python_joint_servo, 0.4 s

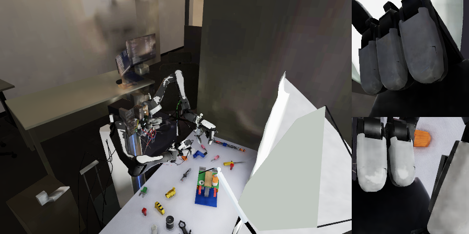R joints -27 -92 57 -126 27 -77, 295 186 143, 68 58 -45, 74 -55 39, 39, tips 33 105 75, 35 42 81, 22 77 10, 38 76 -3, 52 74 -17. L joints 47 -22 28 -44 -48 53, 394 175 251, 25 -90 -37, 97 20 17, 41, tips 32 -101 75, 33 -35 78, 21 -71 12, 36 -70 -1, 51 -70 -13. Camera 782 -809 1092, -45 72 -53, 85 53 0
right.servo_j([-0.467, -1.606, 0.991, -2.204, 0.478, -1.340])
right.gripper.move(0.039)
right.move_thumb(0.033, 0.105, 0.075)
right.move_index(0.035, 0.042, 0.081)
right.move_middle(0.022, 0.077, 0.010)
right.move_ring(0.038, 0.076, -0.003)
right.move_little(0.052, 0.074, -0.017)
left.servo_j([0.815, -0.384, 0.492, -0.761, -0.831, 0.922])
left.gripper.move(0.041)
left.move_thumb(0.032, -0.101, 0.075)
left.move_index(0.033, -0.035, 0.078)
left.move_middle(0.021, -0.071, 0.012)
left.move_ring(0.036, -0.070, -0.001)
left.move_little(0.051, -0.070, -0.013)

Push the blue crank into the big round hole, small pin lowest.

right.servo_j([-0.471, -1.859, 1.182, -2.018, 0.390, -1.230])
right.gripper.move(0.035)
right.move_thumb(0.033, 0.106, 0.075)
right.move_index(0.035, 0.041, 0.081)
left.servo_j([0.741, -0.296, 0.466, -0.789, -0.778, 0.984])
left.gripper.move(0.046)
